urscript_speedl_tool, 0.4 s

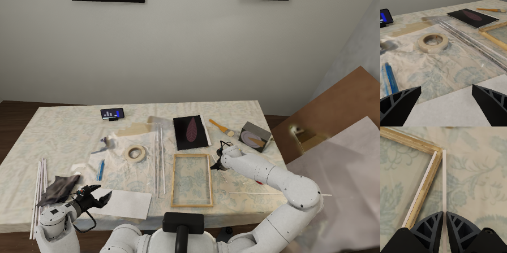R 174 996 539, -12 94 33, 93 -1 37, 4. L -424 932 380, 35 57 74, 90 0 -43, 80. Camera 1056, 0 76 65, 100 0 0

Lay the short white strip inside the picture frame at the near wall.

speedl(in_tool([-0.013, -0.250, -0.022, 0.35, 0.15, -1.07]), a=5) # right
rq_move(255) # right
speedl(in_tool([0.000, 0.000, 0.000, 0.00, 0.00, 0.00]), a=5) # left
rq_move(0) # left
